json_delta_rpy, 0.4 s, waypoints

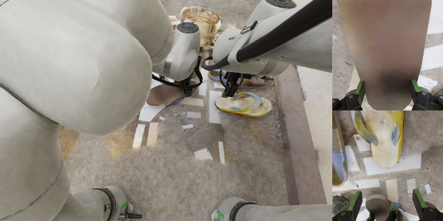R 472 -191 133, 0 8 -100, -99 15 1, 90. L 523 -27 29, 1 -2 -100, 95 32 0, 76. Camera 72 -2 700, 44 7 -90, 8 -100 -4

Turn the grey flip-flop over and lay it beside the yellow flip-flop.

{"right": {"position": {"x": 5.9, "y": 9.4, "z": 94.5}, "rotation": {"roll": 28.7, "pitch": -1.4, "yaw": 2.4}}, "left": {"position": {"x": -6.7, "y": 6.5, "z": 122.1}, "rotation": {"roll": -27.3, "pitch": -2.0, "yaw": -4.7}, "grip": 0.40}}
